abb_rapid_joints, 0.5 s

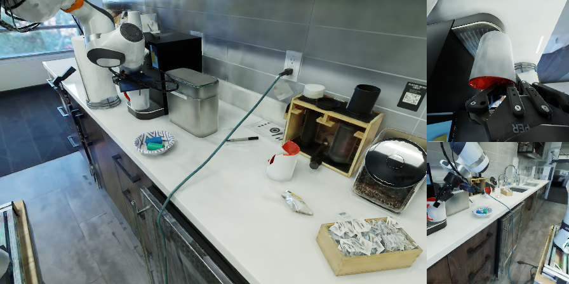R joints 29 20 0 -108 60 143 -95, 589 420 147, 12 66 -74, -98 20 2, 11. Camera 247 -599 512, 53 66 -54, 78 -62 1
MoveAbsJ [29.1,20.0,-0.1,-108.0,59.9,143.0,-94.8], vmax, fine, tool0;
g_MoveTo 11.4;

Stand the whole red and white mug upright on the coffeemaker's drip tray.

MoveAbsJ [31.2,22.4,-0.5,-104.0,57.2,145.2,-90.0], vmax, fine, tool0;
g_MoveTo 0.0;
